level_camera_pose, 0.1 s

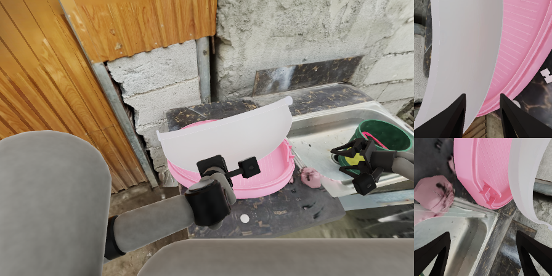R 402 501 385, -52 65 56, -53 -75 39, 69. L 29 492 340, 13 69 71, 32 65 -69, 35. Base. Camera 663, 0 72 69, 100 1 0
R600625346448565556447425539069 L507623335513569571532565431035 B500500500

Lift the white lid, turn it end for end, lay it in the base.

R600625346448565556447425539070 L507623335513569571532565431036 B506492506
